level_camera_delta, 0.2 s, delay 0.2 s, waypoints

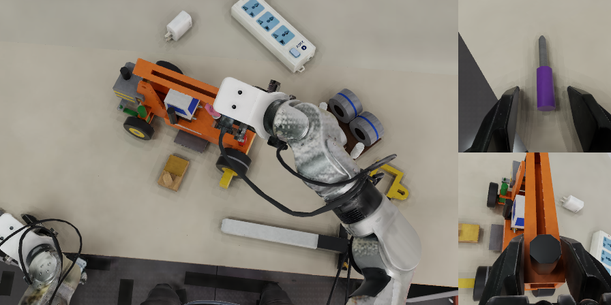R -2 742 330, -62 60 51, 37 -35 86, 26. L -365 921 177, -64 56 53, 64 0 77, 40. Camera 935, 0 95 32, 100 0 0

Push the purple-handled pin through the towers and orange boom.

R500500500500500500485 L500501499500499499460
